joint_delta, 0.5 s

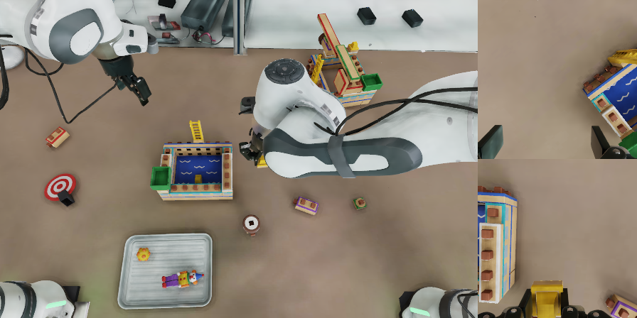R joints 34 17 16 -117 -4 135 45, 385 -65 164, 0 3 -100, 13 -99 -3, 31. L joints -4 10 -21 -114 5 123 10, 542 300 243, -1 -1 -100, -59 -81 1, 88. Camera 11 -1 904, 45 0 -89, 2 -100 1

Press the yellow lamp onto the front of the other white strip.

R601610500628458469667469
